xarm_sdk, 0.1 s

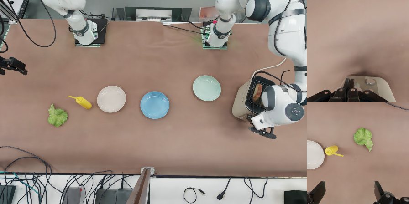R 563 -562 460, -4 -5 -100, 4 -100 5, 84. L 694 631 117, -6 15 -99, -39 -91 -11, 0. Camera 873 28 1045, -31 0 -95, -1 100 0
right.set_servo_cartesian([562.7, -562.3, 459.7, 177.2, 2.6, 2.4])
right.set_gripper_position(850)
left.set_servo_cartesian([694.2, 630.8, 117.2, -173.5, 6.2, -22.7])
left.set_gripper_position(0)

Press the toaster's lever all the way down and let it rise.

left.set_servo_cartesian([685.5, 630.6, 170.4, -174.1, 7.2, -23.0])
left.set_gripper_position(4)
